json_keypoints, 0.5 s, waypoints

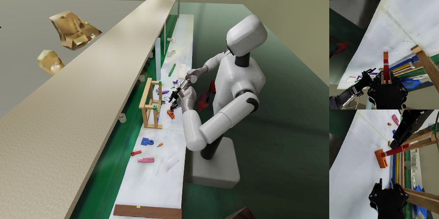R 381 -122 58, 53 58 -61, 68 13 72, 32. L 352 -1 108, 32 -38 -87, 76 65 -1, 31. Camera 303 798 906, 10 -70 -71, -99 -15 0
{"right": {"points": [317.3, -192.2, 131.9, 363.4, -125.5, 39.6, 399.3, -118.9, 77.2]}, "left": {"points": [313.9, 44.2, 212.0, 371.2, 15.3, 107.4, 332.3, -17.8, 107.8]}}

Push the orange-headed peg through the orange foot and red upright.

{"right": {"points": [317.4, -192.1, 132.0, 363.4, -125.6, 39.6, 399.6, -119.0, 77.4]}, "left": {"points": [313.4, 78.2, 218.8, 372.8, 65.4, 112.2, 343.7, 23.2, 113.4]}}
